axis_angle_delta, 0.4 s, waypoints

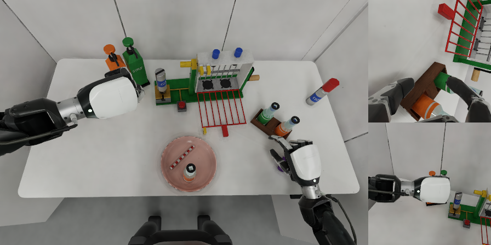R 339 -317 91, 70 26 -66, 61 26 75, 42, tips 4 118 185, 6 182 179, 0 118 110, -25 125 117, -49 124 113. L 458 138 260, 82 0 -57, 1 -100 1, 37, tips 5 122 190, 5 176 186, 10 119 114, 34 124 118, 58 125 113. Camera 151 2 717, 40 -3 -92, -2 -100 3

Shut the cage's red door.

right position: 1.1 4.7 -0.9; rotation: -0.84 -0.36 0.40 26.3; gripper: 4.2; thumb: 0.0 0.0 0.0; index: 0.0 0.0 0.0
left position: 0.0 0.0 0.0; rotation: 0.72 0.67 0.18 0.1; gripper: 4.3; thumb: 0.0 0.0 0.0; index: 0.0 0.0 0.0; middle: 0.0 0.0 0.0
